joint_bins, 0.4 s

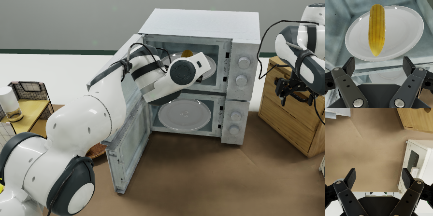R joints 1 9 0 -82 -1 88 0, 586 -363 332, -2 -2 -100, 4 -100 2, 87. L joints -65 13 33 -93 43 147 -46, 702 36 377, 85 4 -53, -10 -96 -25, 82. Camera -266 -16 967, 78 11 -61, 11 -99 -4

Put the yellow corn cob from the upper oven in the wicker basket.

128 128 128 128 128 128 128 254 154 161 119 165 94 133 155 240
